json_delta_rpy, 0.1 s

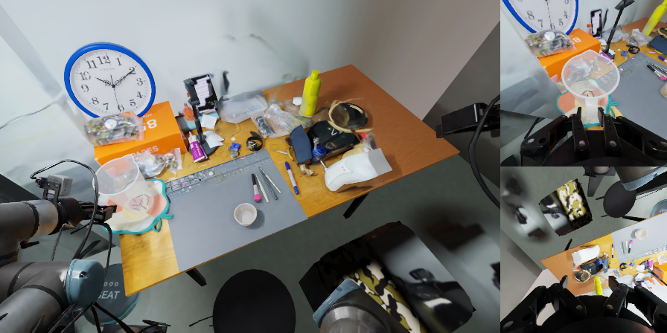R 375 -364 439, 48 -1 -88, -2 100 -2, 88. L 348 421 144, 53 -12 -84, -20 -98 1, 39. Camera 71 -4 750, 58 3 -82, 4 -100 -2

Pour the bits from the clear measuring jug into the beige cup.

{"left": {"position": {"x": -0.5, "y": 0.2, "z": 0.4}, "rotation": {"roll": -0.1, "pitch": 0.0, "yaw": -0.2}, "grip": 0.00}}
